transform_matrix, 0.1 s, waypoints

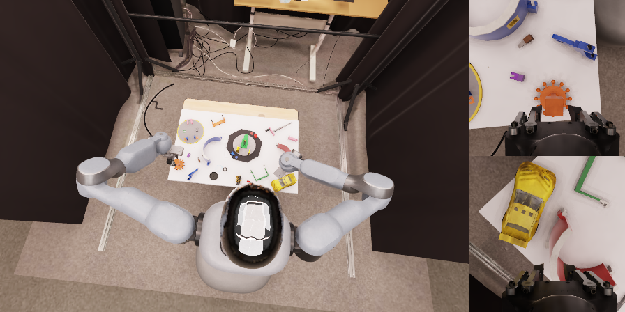R 408 -250 111, 27 -21 -94, 63 78 0, 30. L 363 411 78, 0 -1 -100, -100 9 0, 43. Camera -1 42 1400, 31 2 -95, 10 -99 1
right matrix: -0.733 0.626 0.265 0.408 0.589 0.780 -0.212 -0.250 -0.340 0.001 -0.941 0.111; gripper: 0.030
left matrix: -0.093 -0.996 -0.003 0.363 -0.996 0.093 -0.005 0.411 0.006 0.003 -1.000 0.078; gripper: 0.043

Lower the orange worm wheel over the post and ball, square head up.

right matrix: -0.732 0.628 0.265 0.408 0.591 0.778 -0.213 -0.250 -0.340 0.001 -0.940 0.111
left matrix: -0.093 -0.996 -0.005 0.364 -0.996 0.093 -0.006 0.410 0.007 0.004 -1.000 0.075; gripper: 0.044
